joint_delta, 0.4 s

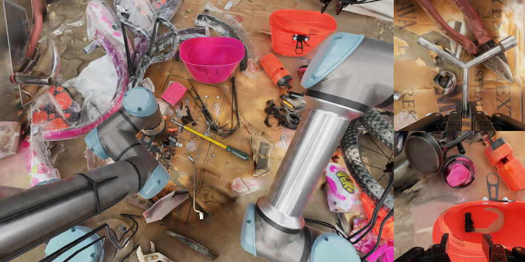R joints 69 -37 29 -82 -90 -12, 816 -475 217, -1 0 -100, 16 99 0, 50. L joints 46 -92 140 -139 -90 -26, 342 151 36, 1 0 -100, 32 95 0, 14. Camera 84 -6 764, 39 4 -92, 2 -100 -3

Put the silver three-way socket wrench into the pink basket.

L501443400612536413486
